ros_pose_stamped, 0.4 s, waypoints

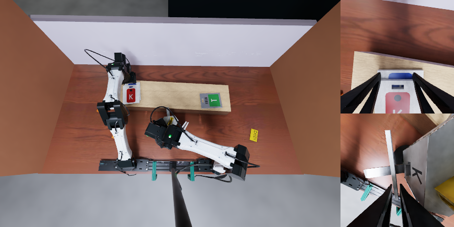R 150 49 170, 21 10 -97, 54 -84 3, 16. L 534 303 117, 33 3 -94, 12 -99 1, 63. Camera 23 32 896, 34 -1 -94, 1 -100 1
right_pose: {position: {x: 0.1502, y: 0.0491, z: 0.1701}, orientation: {x: -0.952, y: -0.282, z: -0.113, w: 0.019}}
right_gripper: {position: 0.0160}
left_pose: {position: {x: 0.5339, y: 0.3030, z: 0.1172}, orientation: {x: -0.984, y: -0.061, z: -0.168, w: 0.007}}
left_gripper: {position: 0.0627}

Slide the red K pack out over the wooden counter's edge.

right_pose: {position: {x: 0.1524, y: 0.0599, z: 0.2219}, orientation: {x: -0.959, y: -0.246, z: -0.119, w: 0.076}}
left_pose: {position: {x: 0.5287, y: 0.3008, z: 0.1046}, orientation: {x: -0.987, y: -0.061, z: -0.151, w: 0.008}}
left_gripper: {position: 0.0697}
